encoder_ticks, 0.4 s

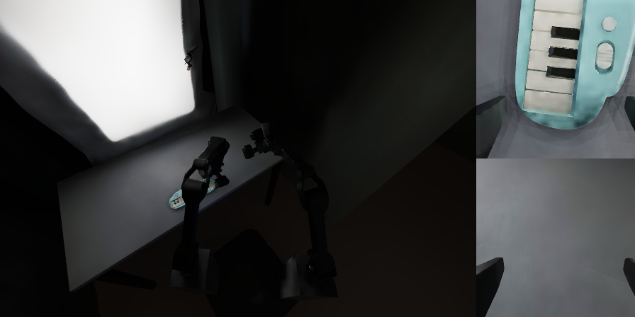R joints 21 129 113 -32 -16 -7, 539 7 131, 51 49 -71, 60 -79 -12, 86. L joints -11 133 111 -85 -12 -142, 384 212 34, -23 26 -94, 77 64 -1, 86. Camera -112 38 863, 62 4 -78, 5 -100 -1
2287,3511,3333,1687,1866,1967,86,1924,3563,3314,1086,1910,427,86

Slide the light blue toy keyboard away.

2284,3511,3333,1687,1867,1965,86,1928,3559,3286,1112,1909,432,86
